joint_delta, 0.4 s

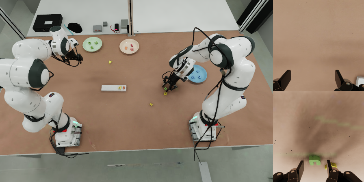R joints 11 17 14 -148 61 143 26, 296 -276 16, -31 49 -82, -84 -54 0, 52. L joints 58 -11 -65 -139 -12 134 2, 471 476 186, 0 0 -100, 1 -100 0, 89. Camera -311 2 1197, 45 -2 -89, -4 -100 0

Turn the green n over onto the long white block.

R499498498500498498500448 L500500500500500500500499
